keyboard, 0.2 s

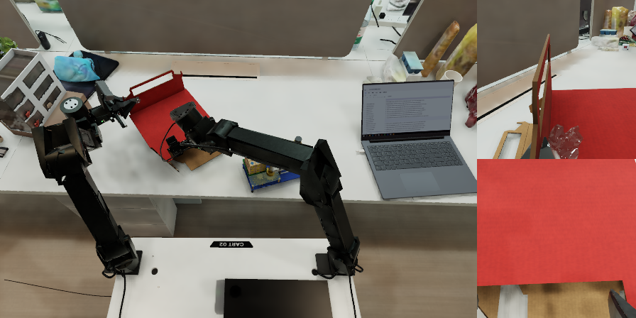R -143 721 531, -39 70 60, 83 0 55, 90. L -331 699 661, 81 0 59, 59 5 -81, 3. Camera 869, 1 85 53, 100 -2 0

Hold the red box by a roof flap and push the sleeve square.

R> d13 f2 s19 i2 e1 j1 L> x3
